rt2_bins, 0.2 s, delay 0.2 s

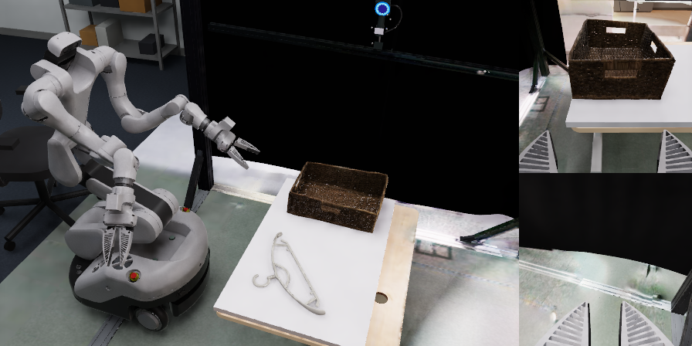R 360 -564 184, 24 -74 -63, -95 -31 0, 33. L 520 224 127, 86 0 -52, 0 -100 0, 118. Base. Camera 1167 -1436 1272, -29 77 -56, 94 35 0

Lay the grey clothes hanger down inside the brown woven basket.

0 128 128 128 128 128 128 182 128 128 128 128 128 128 4 135 132 130
